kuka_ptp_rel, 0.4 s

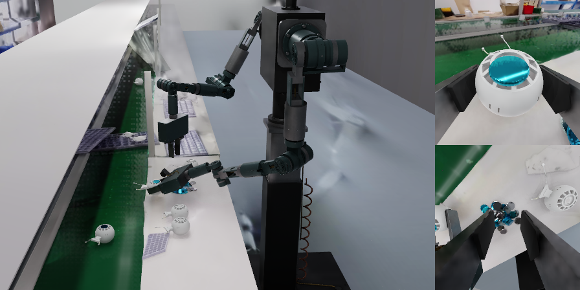R joints -62 89 55 -81 16 104 71, 482 -135 138, 0 -1 -100, -59 -81 1, 31. L joints -87 -98 142 -62 83 29 -91, 559 19 56, 82 -35 -45, -38 -92 1, 65. Torso joints 196. Base. Camera 434 1750 860, -7 -94 -34, -100 7 0

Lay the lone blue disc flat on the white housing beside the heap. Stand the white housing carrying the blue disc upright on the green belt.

R: GRIP(31.2)
L: PTP_REL {A1 -10.51, A2 -0.73, A3 -2.25, A4 11.97, A5 3.29, A6 -5.52, A7 -9.72}
L: GRIP(53.9)
